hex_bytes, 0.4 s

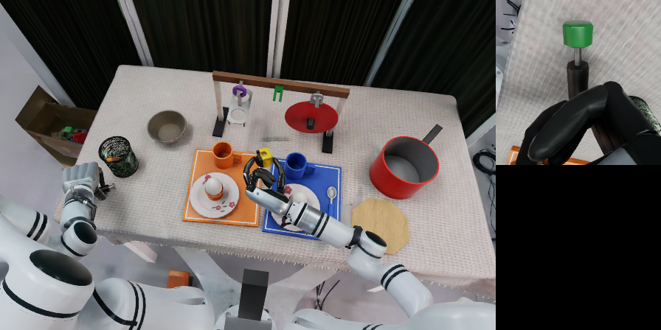R 44 678 374, 5 22 97, -100 6 4, 43, tips -24 96 120, -41 131 137, -37 79 86, -44 88 62, -63 86 55. L -389 796 347, 25 97 9, -36 0 93, 19, tips 4 95 111, 24 113 139, 24 83 82, 40 84 70, 57 81 61. Camera 834, 0 88 47, 100 0 0

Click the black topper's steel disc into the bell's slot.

7AE8337BD7FE72D73BFFF8008008008008008008008008008008008008008008007E07F368A8B988D881FFC800800800800800800800800800800800800800800800
